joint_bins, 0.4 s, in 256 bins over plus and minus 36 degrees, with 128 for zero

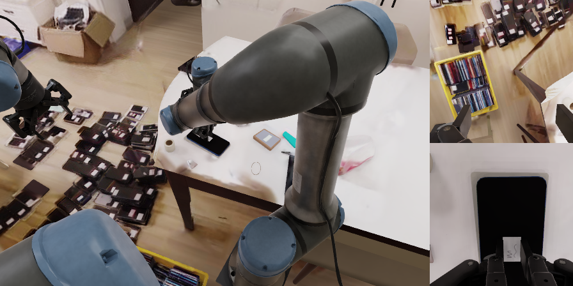R joints -116 -103 -124 -43 90 -22, 357 -548 35, 0 0 -100, -8 -100 0, 20. L joints -113 -117 -64 -83 84 -21, 594 -200 290, 5 -14 -99, -5 -99 14, 87. Camera -10 -6 818, 33 -53 -78, -85 -52 -1

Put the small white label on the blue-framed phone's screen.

128 126 128 130 128 128 57 128 128 128 128 128 128 255
